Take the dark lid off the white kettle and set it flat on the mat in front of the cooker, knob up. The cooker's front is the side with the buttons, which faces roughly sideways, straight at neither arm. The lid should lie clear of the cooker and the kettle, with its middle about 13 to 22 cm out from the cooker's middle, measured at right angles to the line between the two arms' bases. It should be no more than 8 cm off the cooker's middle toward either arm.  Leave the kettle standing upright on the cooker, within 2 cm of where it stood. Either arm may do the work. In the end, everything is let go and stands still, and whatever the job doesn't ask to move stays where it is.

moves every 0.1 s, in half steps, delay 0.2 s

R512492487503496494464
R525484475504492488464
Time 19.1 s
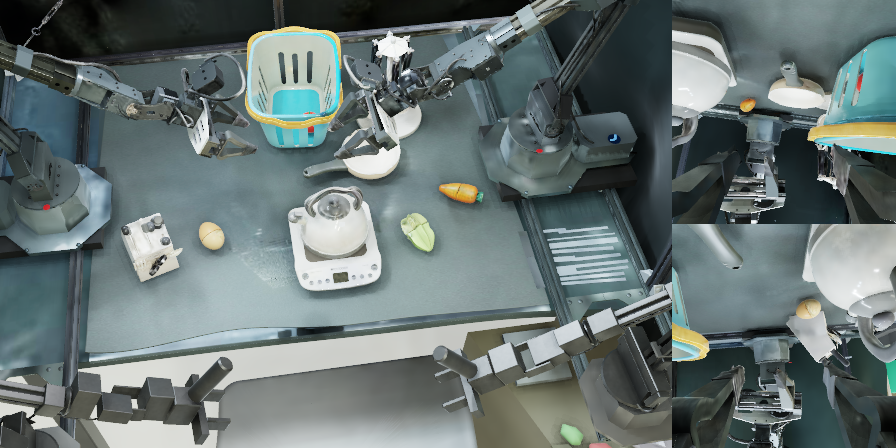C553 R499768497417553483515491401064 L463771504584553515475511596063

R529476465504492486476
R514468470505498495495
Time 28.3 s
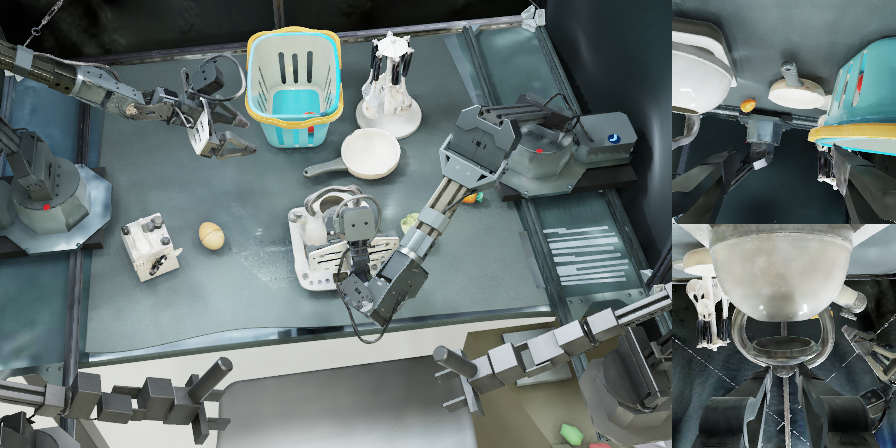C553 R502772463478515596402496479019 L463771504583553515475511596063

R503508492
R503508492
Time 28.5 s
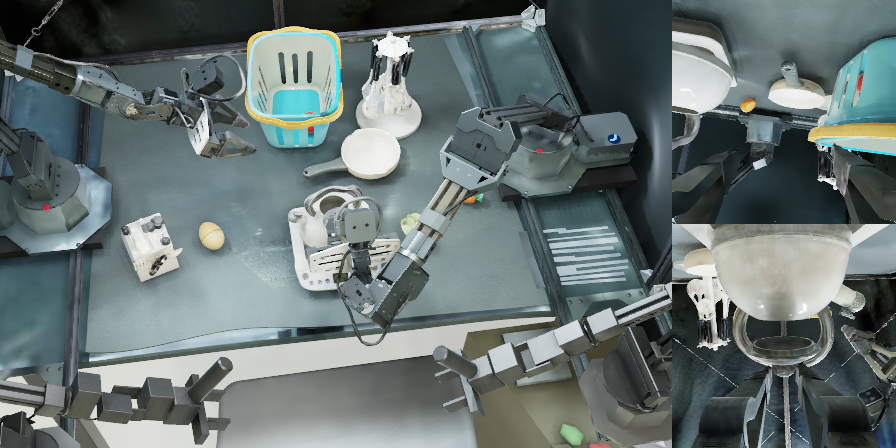C553 R502772462478515596402496479019 L463771504583553515475511596063

R503508492
R501504496
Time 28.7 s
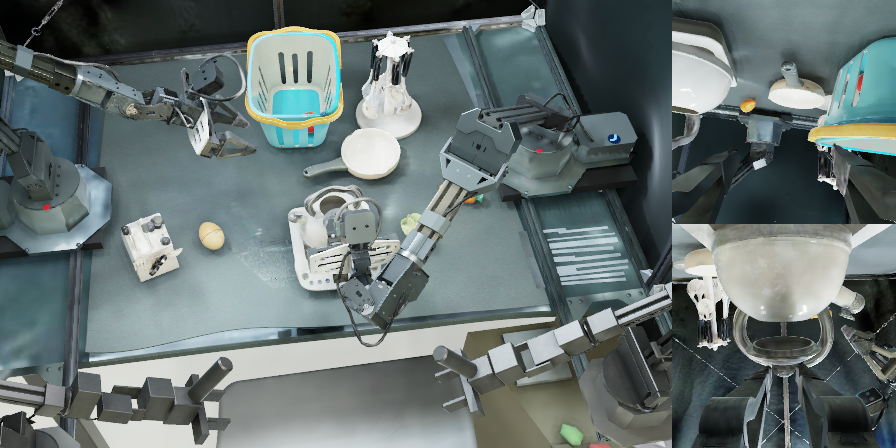C553 R502772462478514597402497478018 L463771504583553515475511596063

hold
hold
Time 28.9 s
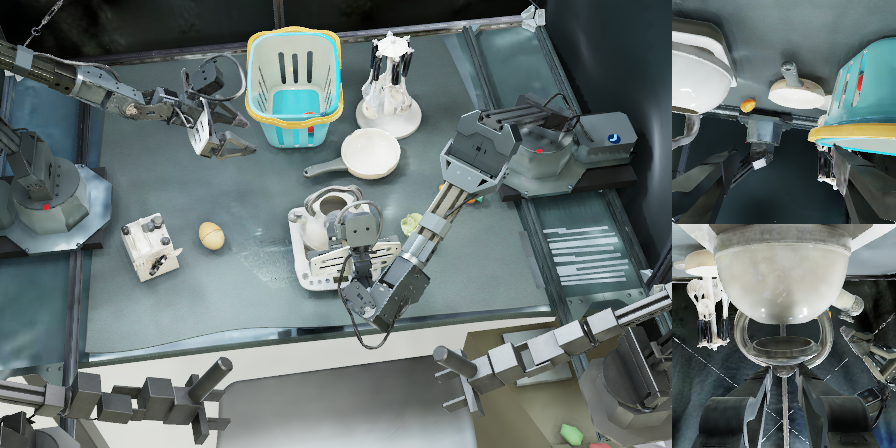C553 R502773461477514596403497478018 L463771504583553515475511596063

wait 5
R503500492498490500490
R506500485498480500490
R512500471496466497490
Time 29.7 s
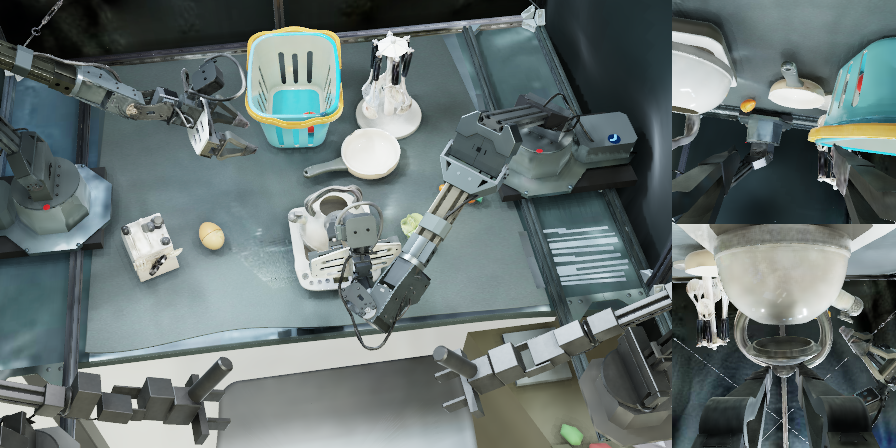C553 R502774461475514596403498475018 L463771504583553515475511596063

R517492462494458499490
R520490454492454499490
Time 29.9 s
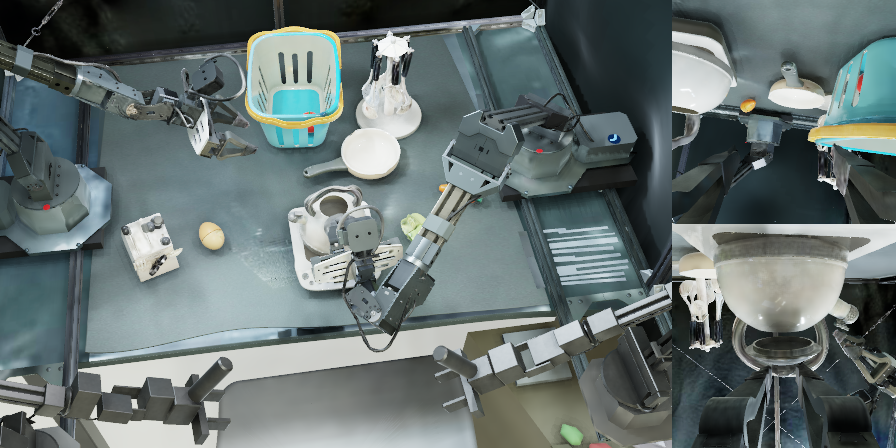C553 R502775459469514594405500468018 L463771504583553515475511596063

R520494454494452499490
R520498454494452499490
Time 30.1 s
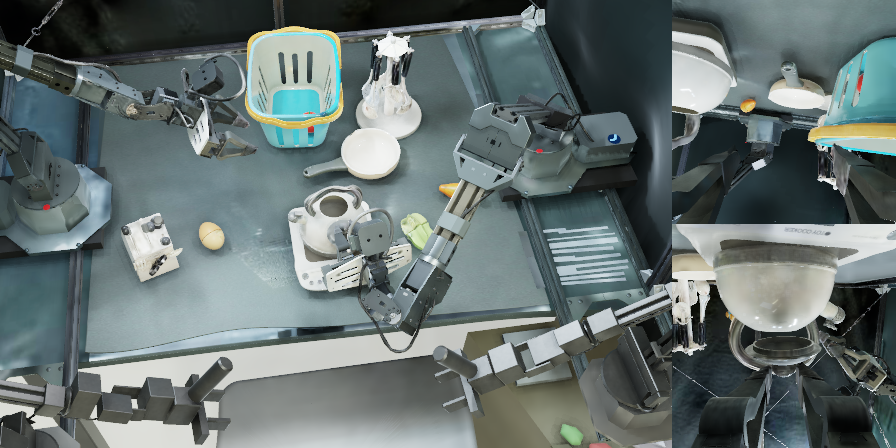C553 R504775455456516588410500456018 L463771504583553515475511596063

R520500454494452499490
R522506452494452499490
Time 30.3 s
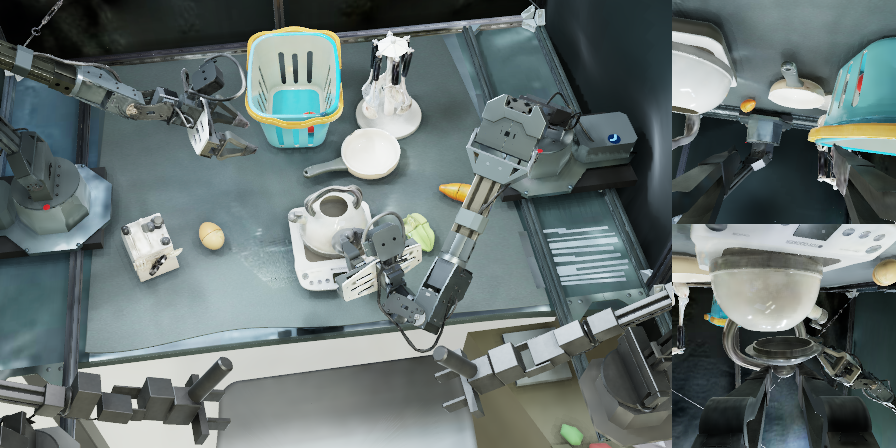C553 R506776451444517581418500443018 L463771504583553515475511596063

R523512451494452497490
R523522451494452497490
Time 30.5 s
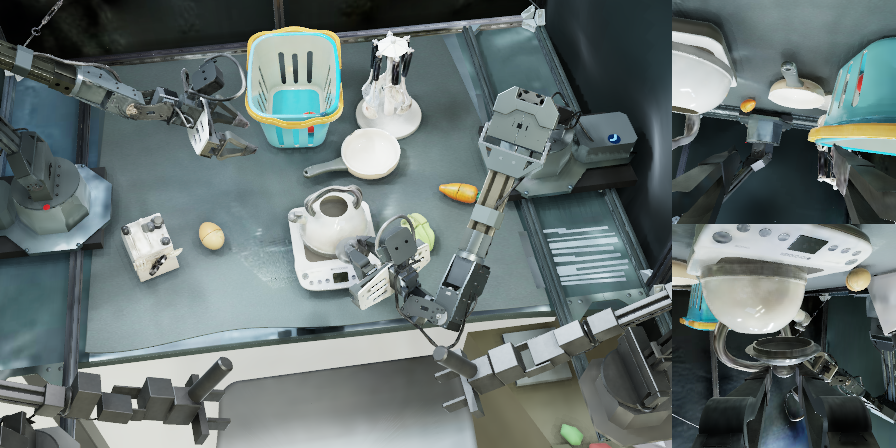C553 R507777447433519572427500432018 L463771504583553515475511596063

R523528451494452497490
R524544453494454497490
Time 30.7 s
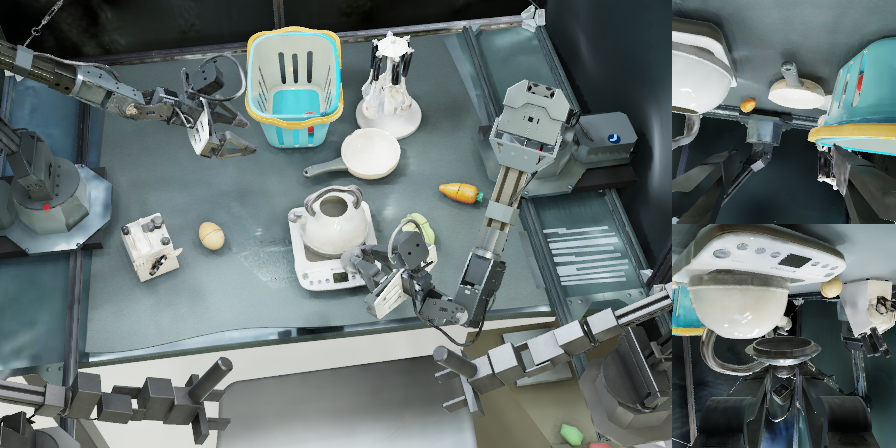C553 R509779442424521561437500422018 L463771504583553515475511596063

R524554455494456497490
R518542468496468497490
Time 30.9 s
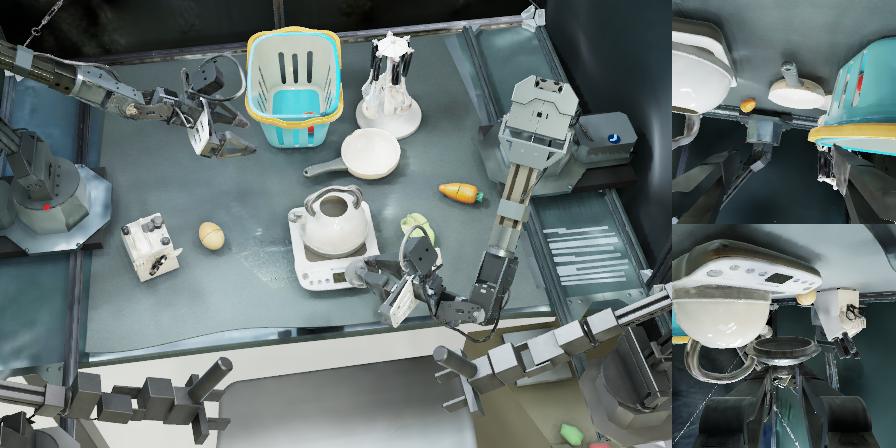C553 R511783438416522550449499414018 L463771504583553515475511596063

R513542481498480498490
R509544491498488500490
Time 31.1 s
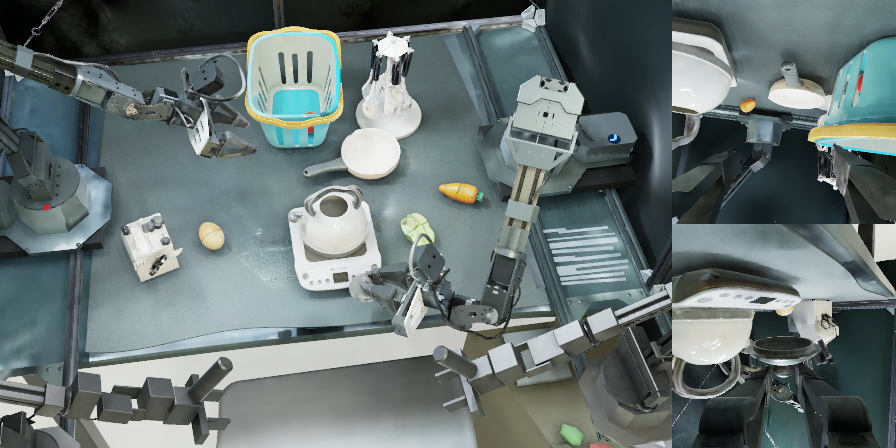C553 R513787434411524540459498409018 L463771504583553515475511596063

R509550495500490498490
R510546499504494499490
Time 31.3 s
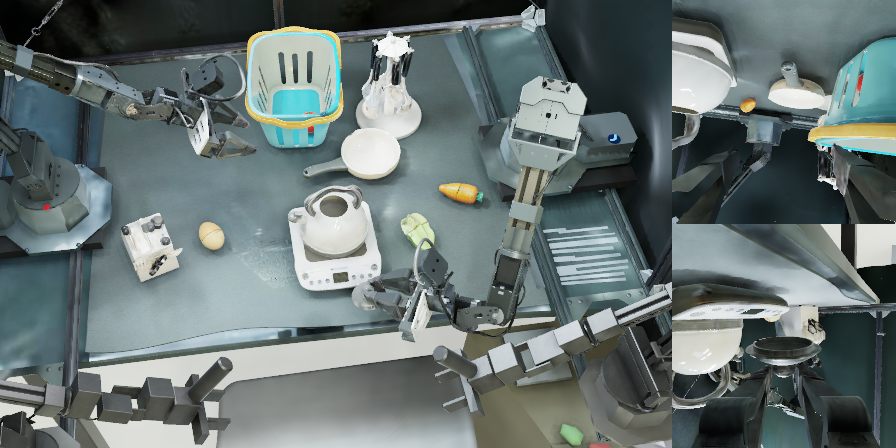C553 R513790433410524536462496408018 L463771504583553515475511596063

R508538501
R508536503
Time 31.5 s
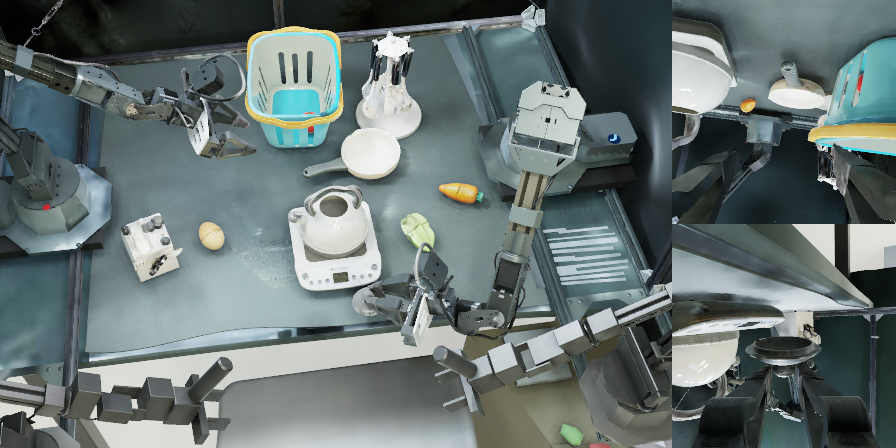C553 R513793432409524534464496407018 L463771504583553515475511596063

R505530505
R506526503
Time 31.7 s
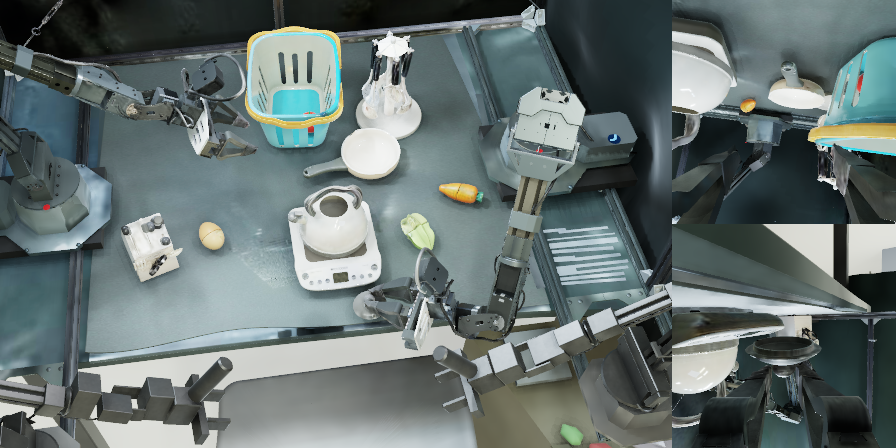C553 R513796433409524534464497407018 L463771504583553515475511596063

R506522501
R504520501
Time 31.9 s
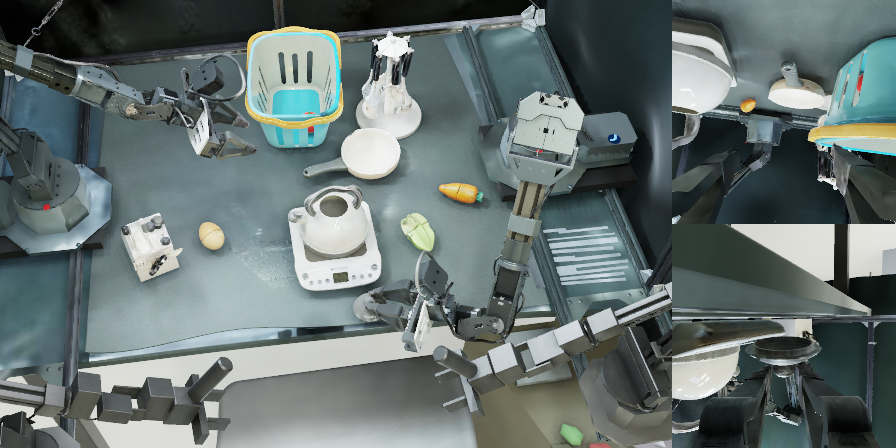C553 R514798433409524534464498407018 L463771504583553515475511596063

R502520500
R504522501
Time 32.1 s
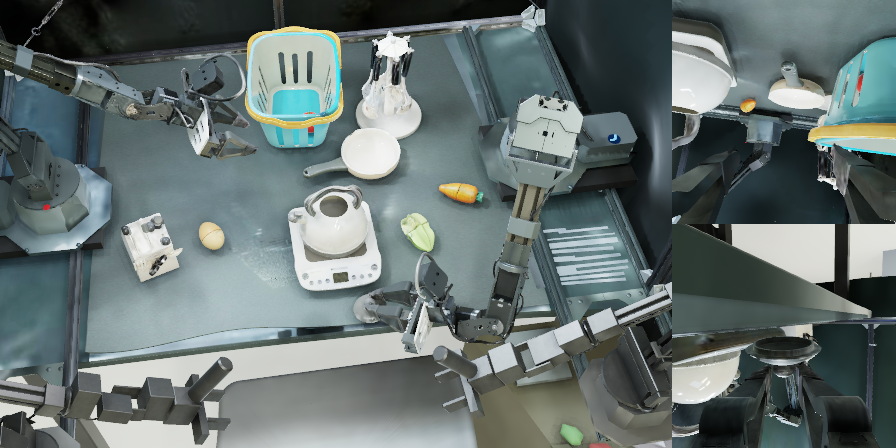C553 R514799433409524534464498407018 L463771504583553515475511596063

R504516503
R506510501
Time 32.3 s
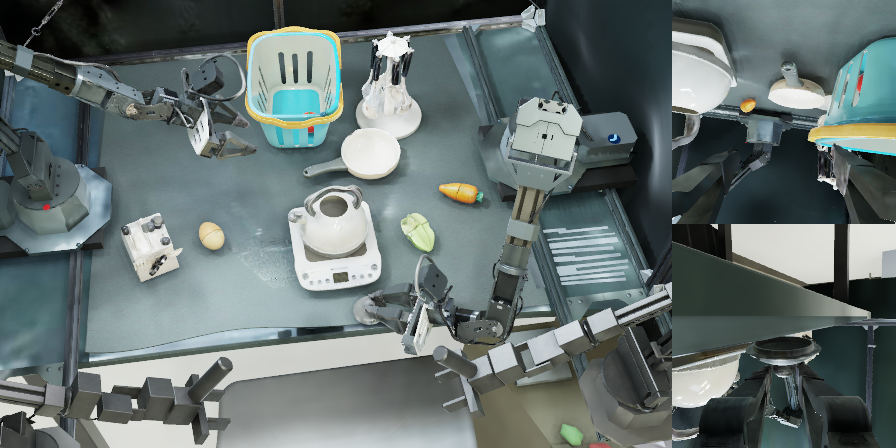C553 R514800433409524534464498407018 L463771504583553515475511596063

R506506501
R504506501
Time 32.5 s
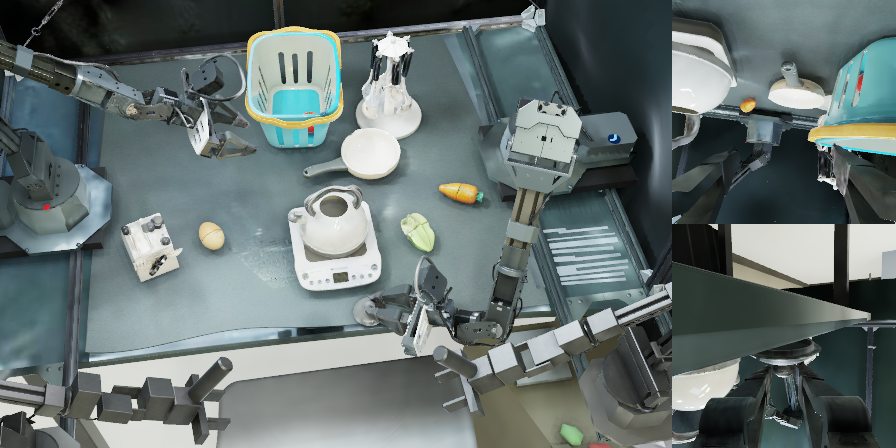C553 R514801433409524534465498407018 L463771504583553515475511596063

R504506501
R504508503
R504506503
R504504501
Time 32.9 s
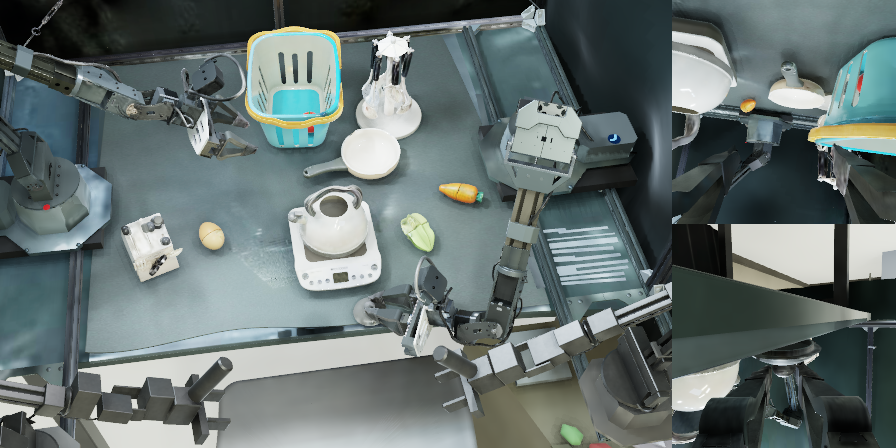C553 R514801433409524534465498407018 L463771504583553515475511596063

hold
hold
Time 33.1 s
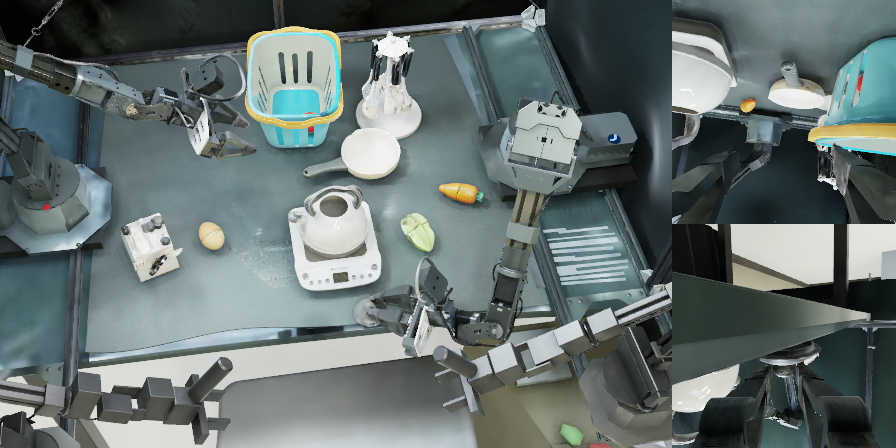C553 R514801432409524534465497406018 L463771504583553515475511596063

R499502504
hold
R499502504
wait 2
R499502504
hold
R500500502500500500524
R502502500500500500524
R500500502500500500519
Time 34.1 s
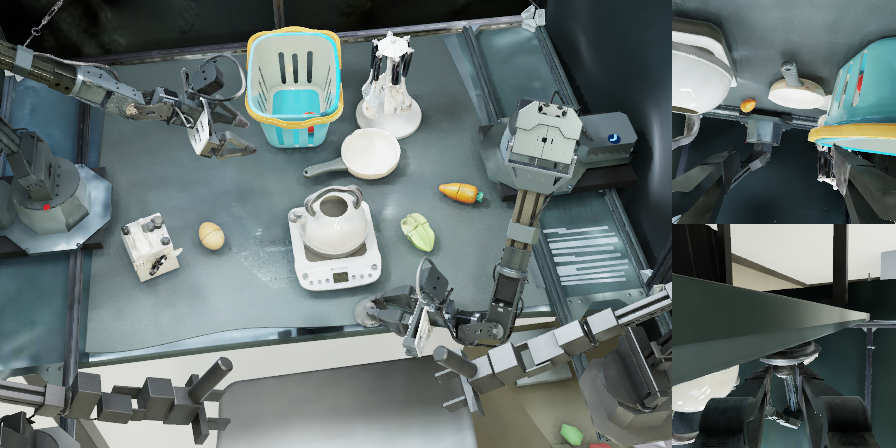C553 R514801433409524534465498406022 L463771504583553515475511596063

hold
hold
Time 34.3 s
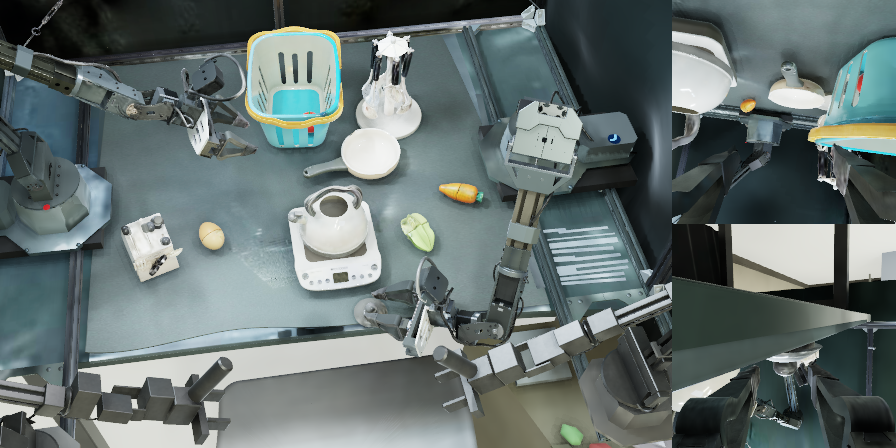C553 R514802433409524534465498407041 L463771504583553515475511596063

hold
hold
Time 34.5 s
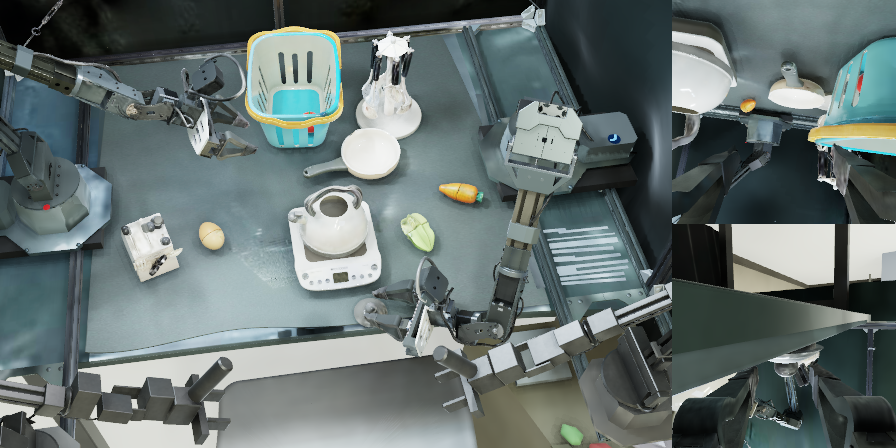C553 R514802433409524534465498407041 L463771504583553515475511596063

R503480496
R506460497
R518422498
R528386500
R543370514
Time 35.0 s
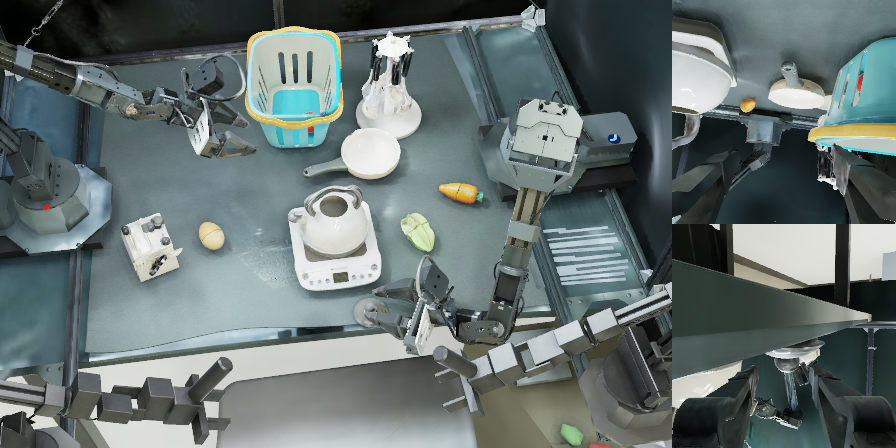C553 R515798433409524534464499407041 L463771504583553515475511596063

R551370525
R536414519
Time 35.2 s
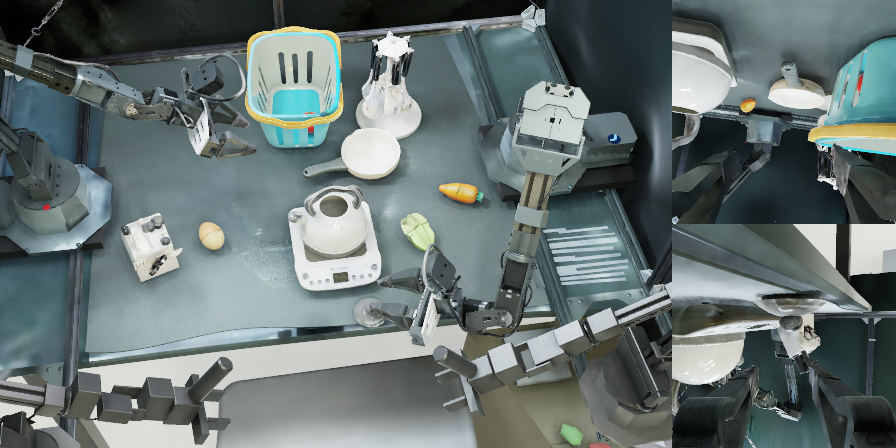C553 R518787434409524534465499406041 L463771504583553515475511596063

R517456508
R505486505
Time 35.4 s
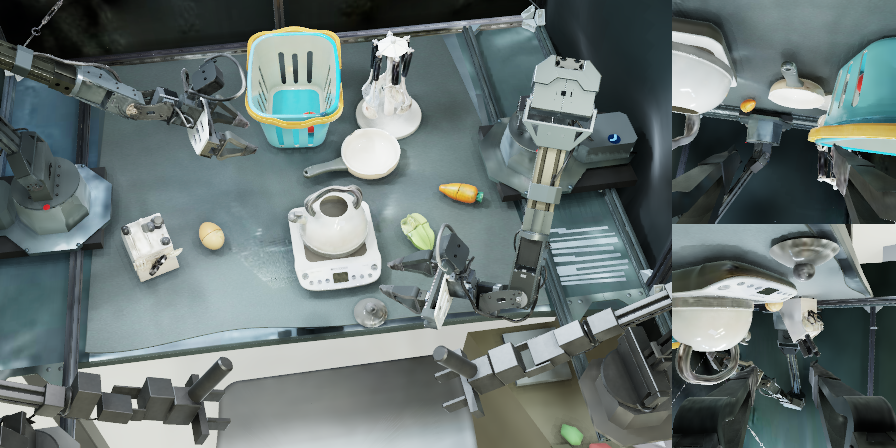C553 R522778436409524534465497406041 L463771504583553515475511596063

R502490502
R500490500
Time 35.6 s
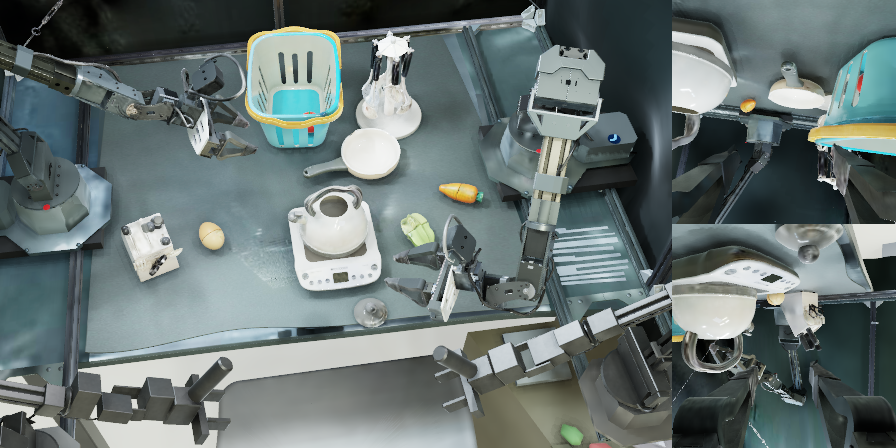C553 R522778436409524534465498406041 L463771504583553515475511596063

R500492500
R500496500
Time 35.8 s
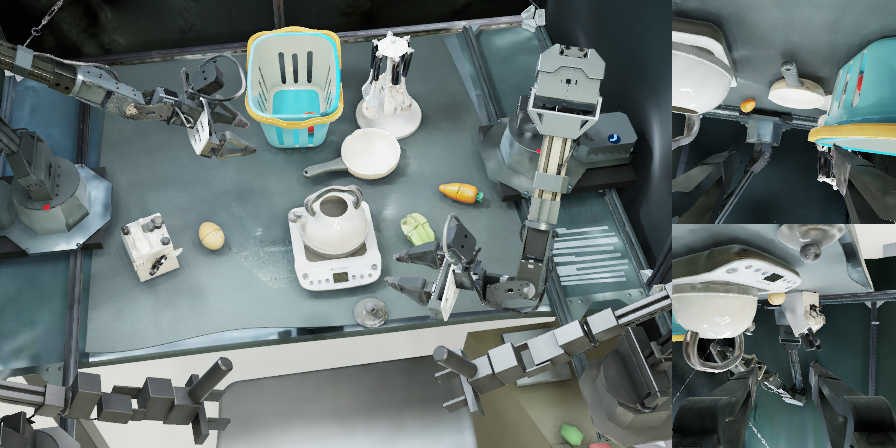C553 R522777436409524534465498406041 L463771504583553515475511596063

hold
hold
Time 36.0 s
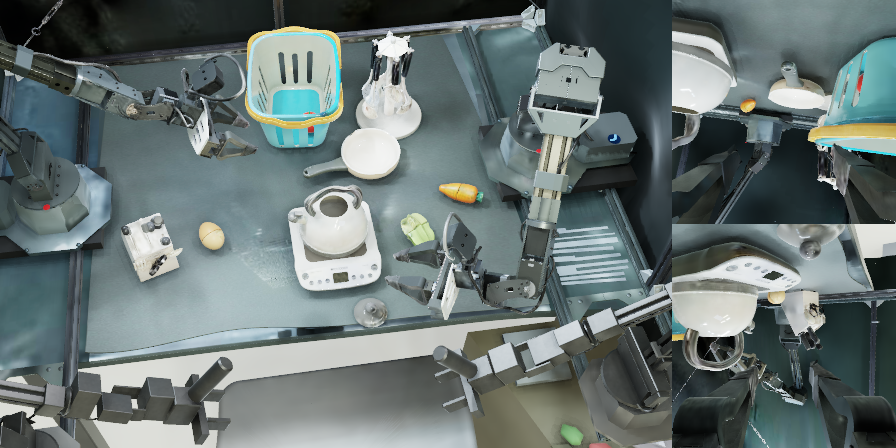C553 R522777436409524534465497406041 L463771504583553515475511596063

hold
hold
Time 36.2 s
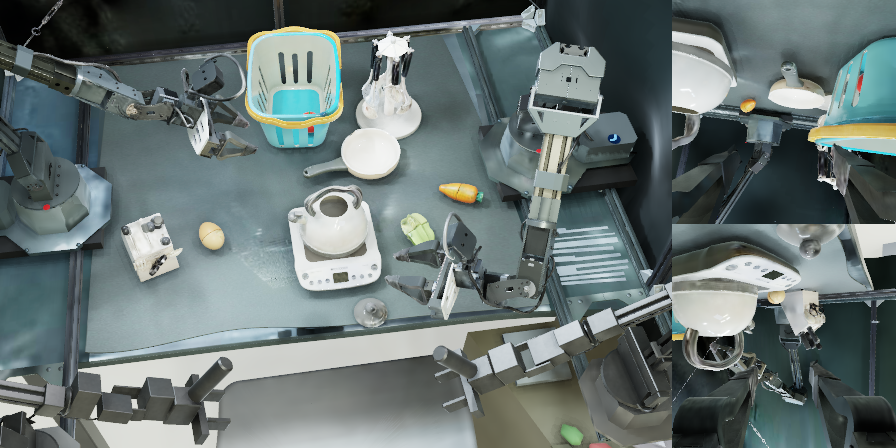C553 R522777436409524534465497406041 L463771504583553515475511596063

hold
hold
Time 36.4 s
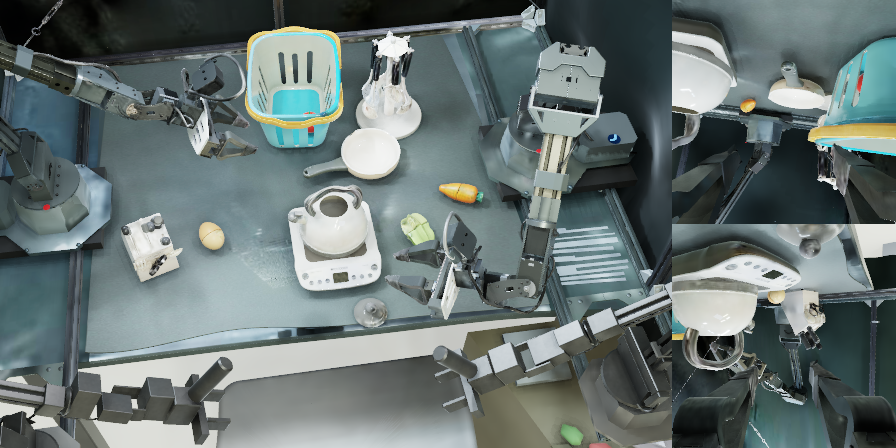C553 R522777436409524534465497406041 L463771504583553515475511596063

hold
hold
